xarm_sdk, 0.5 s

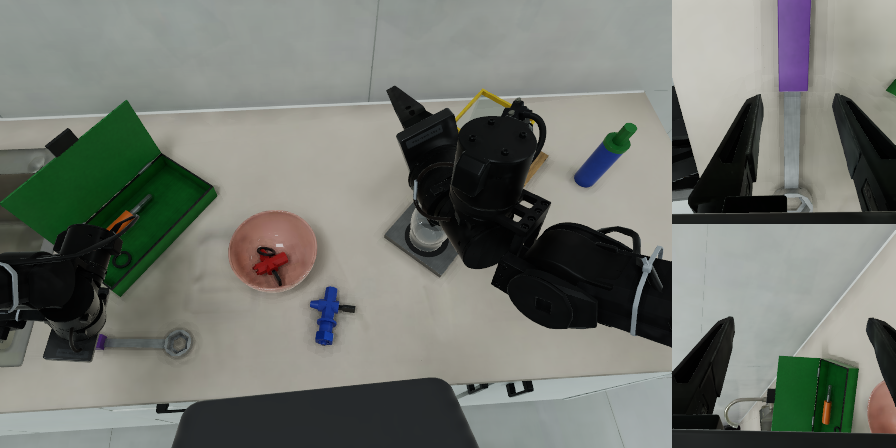R 427 -114 334, 95 19 -25, -17 -36 -92, 76. L 296 356 61, 5 33 -94, 99 -10 2, 43. Camera 98 -2 722, 47 -4 -88, -9 -100 0
right.set_servo_cartesian([426.7, -113.8, 333.5, -105.2, -17.8, -73.9])
right.set_gripper_position(613)
left.set_servo_cartesian([296.4, 356.2, 61.1, 179.0, -19.7, 84.4])
left.set_gripper_position(347)

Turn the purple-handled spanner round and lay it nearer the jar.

right.set_servo_cartesian([426.7, -113.9, 333.6, -105.2, -17.8, -73.9])
right.set_gripper_position(620)
left.set_servo_cartesian([295.7, 367.8, 15.9, 178.1, -19.8, 84.2])
left.set_gripper_position(339)
